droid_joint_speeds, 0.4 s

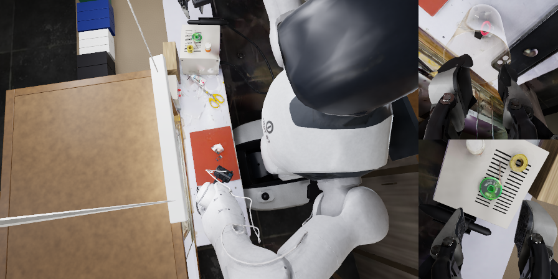R joints 72 -44 -129 -69 -91 -25 -78, 259 -588 298, -9 38 -92, 97 23 0, 57. L joints 145 71 -119 -116 40 -25 -22, 304 164 131, 0 0 -100, -78 63 0, 25. Camera 318 149 1094, -4 -24 -97, -99 16 0

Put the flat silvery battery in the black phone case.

[0.00, 0.00, 0.00, 0.00, 0.00, 0.00, 0.00, 0.53, -0.18, -0.06, -0.02, -0.10, -0.06, -0.10, 0.00, 0.80]
